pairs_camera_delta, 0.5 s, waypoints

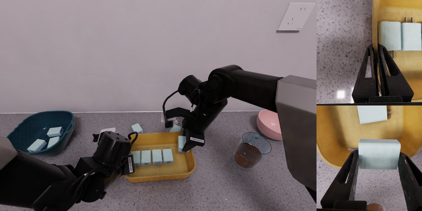R 87 117 462, -26 71 65, 8 -66 75, 47. L -115 175 454, 7 13 99, 98 -17 -4, 7. Camera 489, 0 -77 -64

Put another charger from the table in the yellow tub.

R: position x=-9 y=+17 z=+18 rotation rx=-0.3 ry=-5.7 rz=-4.5 grip=-45 | L: position x=+0 y=+0 z=+0 rotation rx=+0.0 ry=+0.0 rz=+0.1 grip=-5
